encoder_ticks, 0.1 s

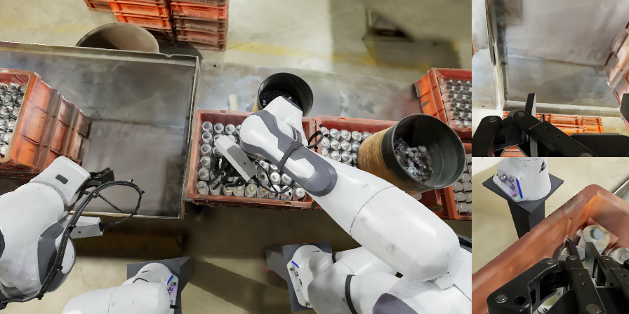R joints 24 -9 2 -137 53 107 52, 307 39 242, -45 63 -64, 81 58 0, 14. L joints 2 -63 8 -161 6 126 4, 349 361 360, 48 1 -88, 1 100 2, 88. Camera 169 27 1027, 27 -8 -96, -10 -99 5
2316,1949,2067,484,2647,3269,2641,14,2070,1326,2135,221,2116,3486,2093,88

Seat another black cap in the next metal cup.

2316,1943,2068,481,2643,3269,2647,28,2070,1326,2135,221,2116,3486,2093,88
